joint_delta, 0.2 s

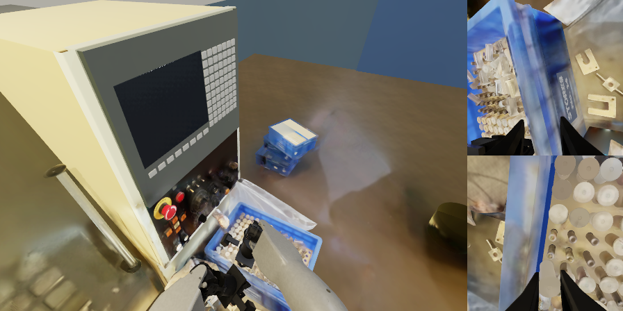R joints -21 0 30 57 46 -42 63, 561 49 161, -1 26 -96, 91 -39 -11, 19. L joints 2 27 -34 -95 -57 -23 51, 446 43 224, 18 -55 -82, -58 62 -54, 32. Torso joints -45. Base. Camera 155 61 1049, 76 1 -65, -1 -100 -3

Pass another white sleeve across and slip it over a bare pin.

R495506497486498507491494 L500500500500500500500501 B500500500
